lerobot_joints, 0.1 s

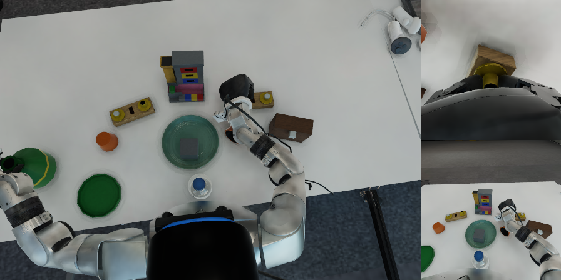R joints -38 -29 52 17 -75 30 29, 397 -145 39, 15 -33 -93, 92 38 1, 16, tips -22 70 120, -22 100 121, -53 48 55. L joints -4 66 17 21 22 52 -29, 224 486 116, 44 -24 -87, 45 89 -1, 30, tips 25 62 121, 29 109 118, 58 47 55. Camera 61 -17 725, 29 -3 -96, -10 -100 0
{"right_j1.pos": -38.5, "right_j2.pos": -28.9, "right_j3.pos": 52.3, "right_j4.pos": 17.1, "right_j5.pos": -75.0, "right_j6.pos": 30.0, "right_j7.pos": 28.7, "right_grip.pos": 16, "right_thumb_x.pos": -21.9, "right_thumb_y.pos": 69.5, "right_thumb_z.pos": 120.5, "right_index_x.pos": -21.8, "right_index_y.pos": 100.1, "right_index_z.pos": 121.0, "right_middle_x.pos": -53.5, "right_middle_y.pos": 47.8, "right_middle_z.pos": 54.8, "left_j1.pos": -3.9, "left_j2.pos": 65.9, "left_j3.pos": 17.1, "left_j4.pos": 21.3, "left_j5.pos": 22.0, "left_j6.pos": 51.8, "left_j7.pos": -28.5, "left_grip.pos": 31, "left_thumb_x.pos": 24.9, "left_thumb_y.pos": 62.3, "left_thumb_z.pos": 121.4, "left_index_x.pos": 29.1, "left_index_y.pos": 108.8, "left_index_z.pos": 118.5, "left_middle_x.pos": 58.0, "left_middle_y.pos": 46.9, "left_middle_z.pos": 55.3}

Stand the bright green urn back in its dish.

{"right_j1.pos": -38.2, "right_j2.pos": -28.8, "right_j3.pos": 52.3, "right_j4.pos": 17.1, "right_j5.pos": -74.7, "right_j6.pos": 29.9, "right_j7.pos": 28.9, "right_grip.pos": 35, "right_thumb_x.pos": -21.9, "right_thumb_y.pos": 69.4, "right_thumb_z.pos": 120.5, "right_index_x.pos": -21.9, "right_index_y.pos": 100.4, "right_index_z.pos": 121.1, "right_middle_x.pos": -53.5, "right_middle_y.pos": 47.8, "right_middle_z.pos": 54.8, "left_j1.pos": 1.7, "left_j2.pos": 65.7, "left_j3.pos": 19.9, "left_j4.pos": 14.6, "left_j5.pos": 21.5, "left_j6.pos": 51.5, "left_j7.pos": -29.3, "left_grip.pos": 0, "left_thumb_x.pos": 24.9, "left_thumb_y.pos": 62.3, "left_thumb_z.pos": 121.4, "left_index_x.pos": 29.1, "left_index_y.pos": 108.8, "left_index_z.pos": 118.5, "left_middle_x.pos": 58.0, "left_middle_y.pos": 46.9, "left_middle_z.pos": 55.3}
